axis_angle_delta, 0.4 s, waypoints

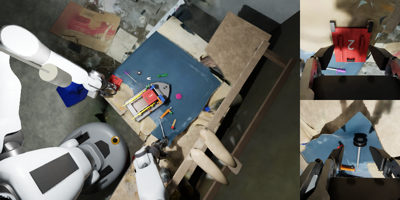R 469 -190 64, 48 0 -88, -84 27 -47, 56. L 393 321 21, 18 9 -98, -43 90 0, 74. Camera 463 -40 1087, 8 11 -99, 81 -59 0

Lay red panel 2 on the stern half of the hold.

right position: 0.0 0.0 0.0; rotation: -0.33 -0.94 -0.13 0.1; gripper: 5.4
left position: 0.4 0.1 -1.8; rotation: -0.42 -0.56 -0.71 0.3; gripper: 7.5
